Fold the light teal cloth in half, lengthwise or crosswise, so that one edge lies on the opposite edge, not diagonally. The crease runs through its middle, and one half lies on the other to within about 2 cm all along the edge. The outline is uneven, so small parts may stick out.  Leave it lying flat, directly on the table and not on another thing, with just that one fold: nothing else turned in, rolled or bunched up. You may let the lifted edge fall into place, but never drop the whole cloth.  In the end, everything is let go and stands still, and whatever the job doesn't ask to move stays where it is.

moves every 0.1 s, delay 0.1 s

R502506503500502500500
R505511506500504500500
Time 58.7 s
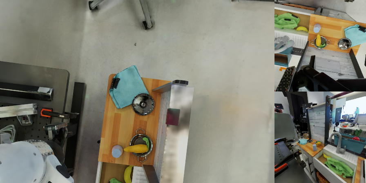C587 R458673217515599495493506600085e335573217

R512527516500509500494
R519541524501514499494
R526556532501518499490
R531566534500521499495
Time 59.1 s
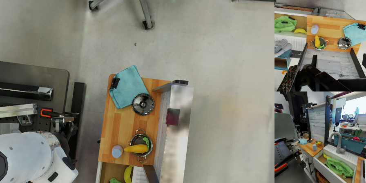C587 R461682224515599494504505600077e342573218

R534571535500522500490
R536571536501523500495
R540569537502523500489
R543568537502524499494
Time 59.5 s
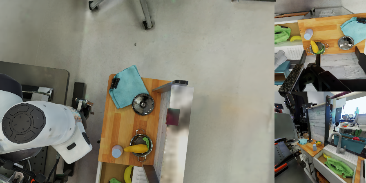C587 R467703235513599491526506596067e362575219

R544569538502524499489
R544570541502524499494
R544571543502524499491
R544572543502524499495
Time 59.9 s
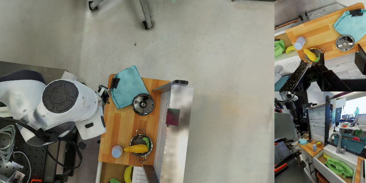C587 R475722246511599490548504588056e384584220

R545572541501524499489
R545573540501524499494
R545573540500523498489
R546573540500523498495
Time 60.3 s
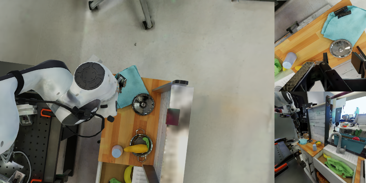C587 R484742258508599489568503573043e401599227

R546573541500523498491
R545573541500523498495
R543570539500523498490
R540566537499522499500
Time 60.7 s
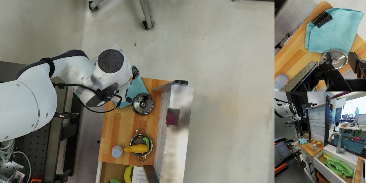C587 R493763269507599489582501557033e412618236

R534551529499517499495
R529538522499513499500
R522521513499509499500
R516509506499506500500
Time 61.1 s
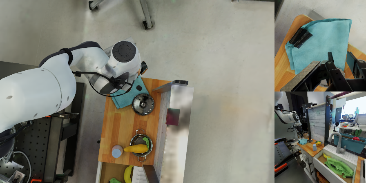C587 R499776277506599489589500545028e417633242

R512502502499504500500
R508499501
R506499501
R504499501
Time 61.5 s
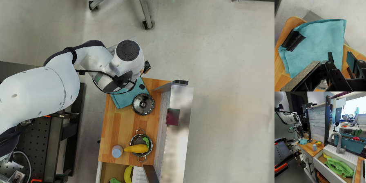C587 R501777277506599489590499543028e418636243

R503500501
R502501501
hold
hold
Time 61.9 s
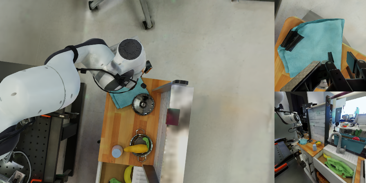C587 R502777278506599488591500542028e418637243

hold
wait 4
R503502498
R507505497500499500500
R514517493
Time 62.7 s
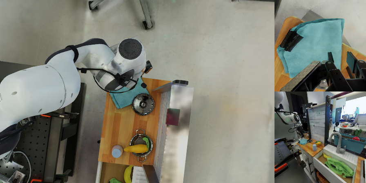C587 R502777277506599487591500542028e418639244

R520528490500497500500
R517536492
R512539495
R508534499
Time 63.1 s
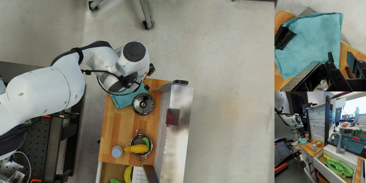C587 R506786274506599486591501542028e419647244

R506527501
R507519502
R507514502
R506509502
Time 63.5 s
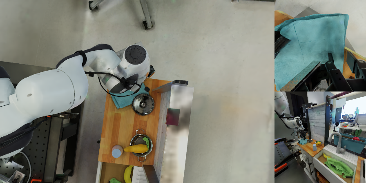C587 R507791275506599486591501542028e419652244

R504508501
R502508501
R501508501
R501508500
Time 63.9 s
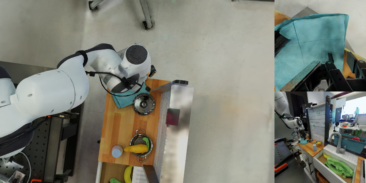C587 R507791275506599486591500542028e419653244

R500508500
R500508500
R500507500
R500507500
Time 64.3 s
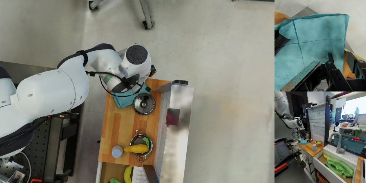C587 R507791275506599486590500544028e419654244

R500506500
R500506500
R499506500
R499506500
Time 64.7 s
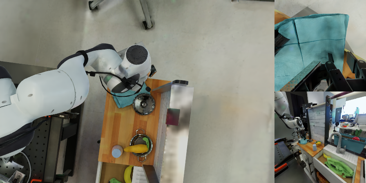C587 R508791275506599487590500544028e419654244

R499506500
R499506500
R499506500
R499506500
R500501500
R500496500
R500496500
R499496500
R499497499501500501472
R498497499501500501472
R498497499501500501475
R495500498500500501485
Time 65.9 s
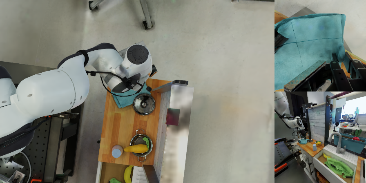C587 R509790276507599487590499543009e419654244

R494500498500500502491
R495499498500500501491
R495499498500500501491
R495499498
R496499498
R496499499
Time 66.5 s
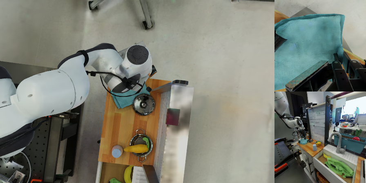C587 R508791275506599487590500543009e419654243

R497498499
R498498500
hold
R501498501
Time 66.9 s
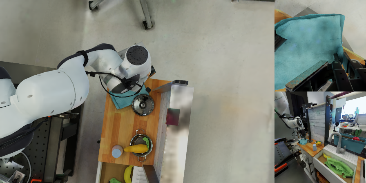C587 R507791275505599487590501543009e419653243

R502499501
R503499501
R503499501
R503498501
R503499501
R503499501
R503499501
R503499501
R503499501
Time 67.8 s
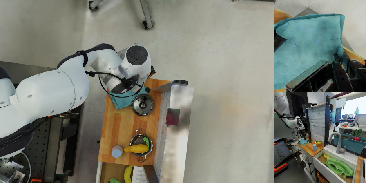C587 R507790275505599487590501544009e419653243

R502499501
R502499500
hold
hold
R501498500502500496491
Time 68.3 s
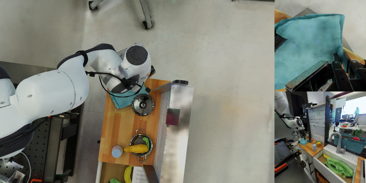C587 R507790275506599488590500544009e419652243

R500496500504500492491
R497493498507500486491
R493490495508501481491
R488488495509501479491
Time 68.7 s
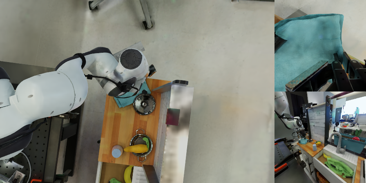C587 R510789277522597497588481544009e419649245

R483486496508502478491
R478480503507502483491
R475475509505502487491
R475468512502503492491
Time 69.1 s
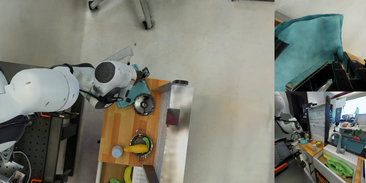C587 R506787277539592505583463541009e416644250

R477463510501504496491
R481460495500512496491
R484460481501519496491
R486466471501524495491
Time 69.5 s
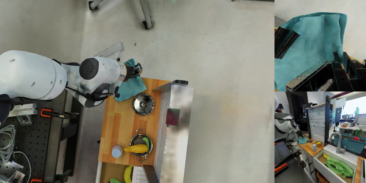C587 R502776277545589502584457532009e409636260

R486472470501526496491
R485479471501527496491
R486483475500526496491
R489487482500520497491
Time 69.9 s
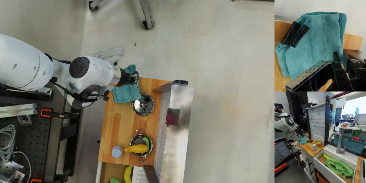C587 R499771269548587492588453510009e402632267

R490490485499517498491
R491493487499515499491
R493493487499514499491
R494494489499513499491
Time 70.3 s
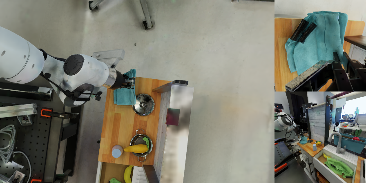C587 R496770265548587486587451499009e398631271

R494495490499512499491
R494495491499511499491
R494496492499510499491
R496497494499508500491
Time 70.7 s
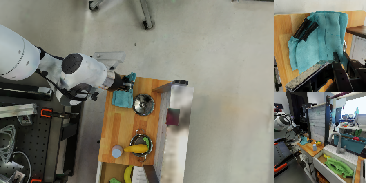C587 R494769262547586482586450491009e395631273

R497497496499506500491
R499498498499504500491
R500497500499504500491
R501497501499503500491
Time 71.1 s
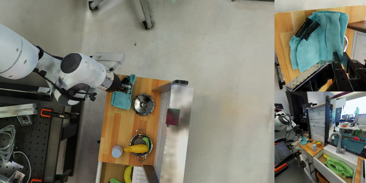C587 R494769261547586480586451488009e394631274

R501497502
R501497502
R501498502
R501499502
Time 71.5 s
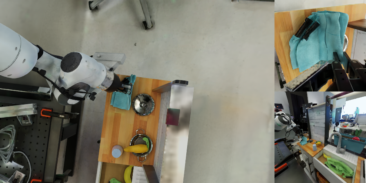C587 R493768261546586479586450487009e393631275

R502500501
R502500500
R503500500
R503501500
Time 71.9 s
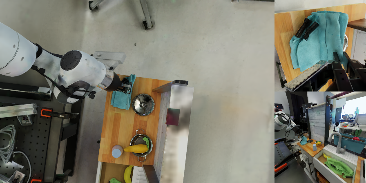C587 R494768261546586478586450487009e393631275

R502501501
R502501501
R501501501
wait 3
R495503501501501503491
R490505502501501505491
R478512505502501507491
R468516507502501508491
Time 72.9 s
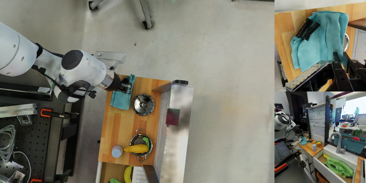C587 R491771262543587478587453486009e393631275

R468514507502501507491
R469515506502500505491
R471515504502500503491
R474514502
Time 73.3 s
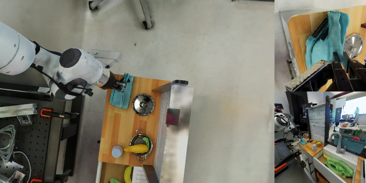C587 R484775264539590478589458485009e393631276

R477513501
R481510501
R483508500
R485506501
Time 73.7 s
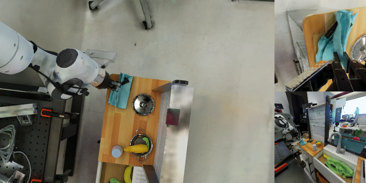C587 R479779264537591479590460484009e392632276

R488504501
R489503501
R489503501501499499491
R488503501
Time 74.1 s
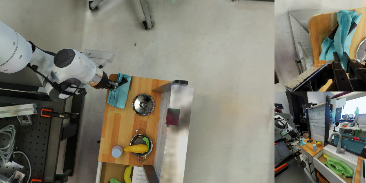C587 R477781265536591479590460484009e392633277

R488503501
R490501500
R491500500
R493499499
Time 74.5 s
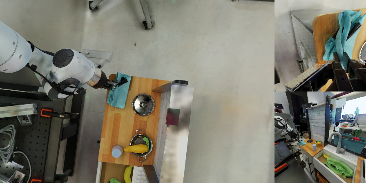C587 R476782265536591479591461484009e391634277

R494499499
R494499499
R494499500
R494499500
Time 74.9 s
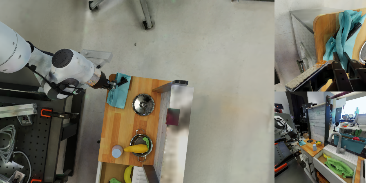C587 R475782265537591479590460485009e391634278

R496500500
R498499500
hold
hold
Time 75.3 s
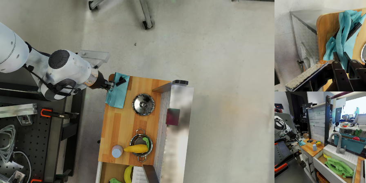C587 R474782265538590480590459485009e390634278

R502499499
R502499499
R502499499
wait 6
R500500501500500501517
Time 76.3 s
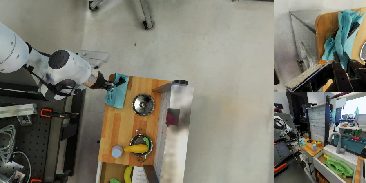C587 R474781264538590480590459485009e390634278

R500500501500500501517
R500500501500500501517
R500500501500500501507
hold
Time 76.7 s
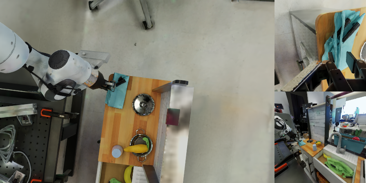C587 R474781264538590480590459485026e390634278

hold
hold
hold
hold
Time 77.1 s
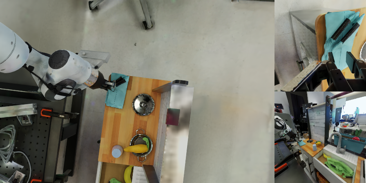C587 R474781265538590480590459485026e390634278

hold
hold
R497497500501500503500
R494494501502500505500
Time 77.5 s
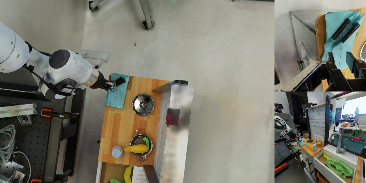C587 R474782265537591479590460484026e392632276

R489483503506499510510
R484472504509498515510
R487454501511498519514
R491437498512498521506
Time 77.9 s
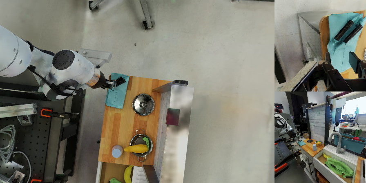C587 R472778266526595485594471483037e396624267

R498428497512498520507
R499427497511497518500
R496444498508497513500
R491464500505497509500
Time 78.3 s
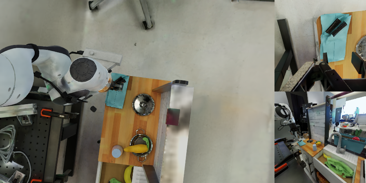C587 R477756265509600496598491481045e400607248

R486487502502498506500
R483503504500499504500
R483510503
R485511502
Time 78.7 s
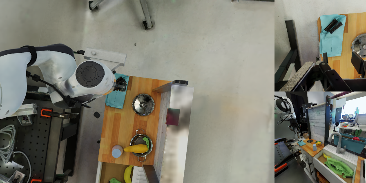C587 R476751265505600498598495483045e399601242

R488510500
R489510500
R491509500
R494507501
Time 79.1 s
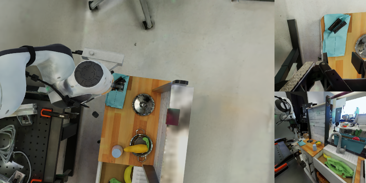C587 R474752265503600498598496483045e399601242

R498504502
R501502502
R503501501
R504500500
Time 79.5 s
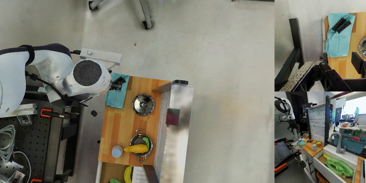C587 R472753265503600498599497484045e399601242

R504500499
R503501500
R502501500
hold
